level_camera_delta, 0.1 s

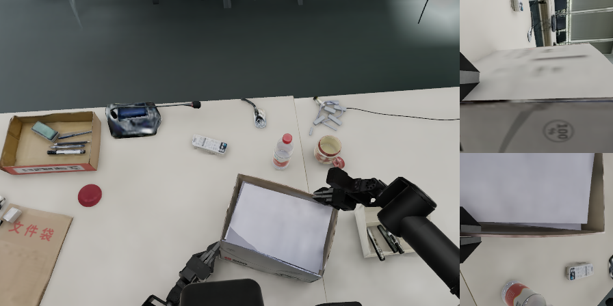R 259 1111 324, -60 78 17, 29 2 96, 6. L -62 1270 198, 62 11 77, 78 1 -63, 0. Camera 1325, -1 92 39, 100 2 0

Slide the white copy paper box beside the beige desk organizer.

R510501509501499498497 L521500485500503499500
